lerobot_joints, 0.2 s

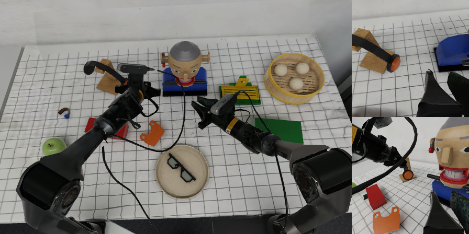R joints 19 102 -39 -34 -56 27, 389 -63 173, 69 71 -13, 69 -70 -18, 23. L joints -29 101 -76 43 29 -51, 463 125 181, 74 -3 -67, -11 -99 -8, 25. Camera 4 3 857, 44 1 -90, -3 -100 -3
{"right_j1.pos": 18.8, "right_j2.pos": 102.3, "right_j3.pos": -39.0, "right_j4.pos": -33.9, "right_j5.pos": -55.9, "right_j6.pos": 27.1, "right_grip.pos": 23, "left_j1.pos": -29.1, "left_j2.pos": 101.0, "left_j3.pos": -75.7, "left_j4.pos": 43.1, "left_j5.pos": 29.3, "left_j6.pos": -51.5, "left_grip.pos": 25}

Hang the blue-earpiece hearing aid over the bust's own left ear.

{"right_j1.pos": 18.8, "right_j2.pos": 102.3, "right_j3.pos": -39.0, "right_j4.pos": -33.9, "right_j5.pos": -55.9, "right_j6.pos": 27.1, "right_grip.pos": 22, "left_j1.pos": -23.4, "left_j2.pos": 99.1, "left_j3.pos": -73.0, "left_j4.pos": 31.4, "left_j5.pos": 26.2, "left_j6.pos": -32.6, "left_grip.pos": 26}
